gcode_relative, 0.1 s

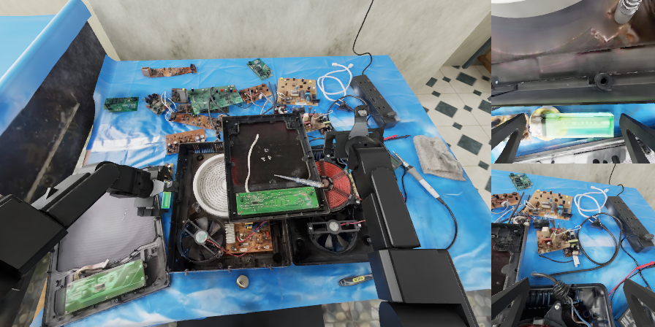R 609 -271 165, 85 -10 -52, -3 -99 14, 99. L 476 270 24, 16 -34 -93, -98 3 -17, 99. Base. Camera 218 26 673, 50 -1 -87, 0 -100 0

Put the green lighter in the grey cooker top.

T2 G91 G1 X0.3 Y-1.0 Z-0.7 A-0.4 B0.0 C-0.2 S99.4
